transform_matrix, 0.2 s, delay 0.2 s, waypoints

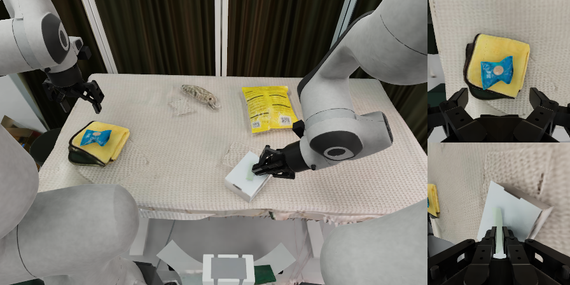R 332 -74 63, 11 69 -72, -11 -71 -70, 10. L 416 444 161, 0 0 -100, 4 -100 0, 85. Camera -118 0 699, 64 8 -76, 11 -99 -1
right matrix: 0.987 -0.112 0.112 0.332 -0.158 -0.707 0.690 -0.074 0.002 -0.699 -0.716 0.063; gripper: 0.010
left matrix: 0.999 0.040 -0.001 0.416 0.040 -0.999 -0.004 0.444 -0.001 0.004 -1.000 0.161; gripper: 0.085

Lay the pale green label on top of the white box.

right matrix: 0.987 -0.112 0.113 0.324 -0.159 -0.701 0.695 -0.118 0.002 -0.704 -0.710 0.113; gripper: 0.034
left matrix: 1.000 0.031 -0.004 0.416 0.031 -1.000 -0.002 0.444 -0.004 0.002 -1.000 0.161
